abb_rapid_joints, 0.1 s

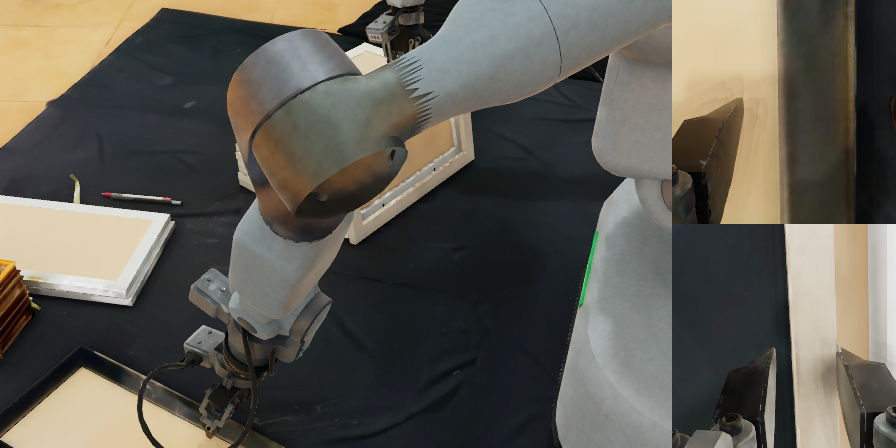R joints -22 28 -26 81 1 -32 -77, 399 -370 206, -13 21 -97, 92 -35 -20, 23. L joints -4 -47 101 -79 -113 5 -21, 453 274 32, 33 -6 -94, -18 -98 0, 56. Camera 62 885 893, 28 -75 -60, -94 -35 0
T_ROB_R: MoveAbsJ [-22.5,28.1,-26.0,80.8,1.4,-31.8,-76.9], vmax, fine, tool0;
T_ROB_R: g_MoveTo 23.5;
T_ROB_L: MoveAbsJ [-4.4,-46.7,100.6,-79.1,-113.3,5.2,-20.6], vmax, fine, tool0;
T_ROB_L: g_MoveTo 55.5;

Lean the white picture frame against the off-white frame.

T_ROB_R: MoveAbsJ [-19.3,27.3,-28.6,81.0,3.0,-32.2,-77.4], vmax, fine, tool0;
T_ROB_R: g_MoveTo 29.8;
T_ROB_L: MoveAbsJ [-3.0,-48.1,100.3,-76.4,-113.7,5.0,-19.5], vmax, fine, tool0;
T_ROB_L: g_MoveTo 56.3;
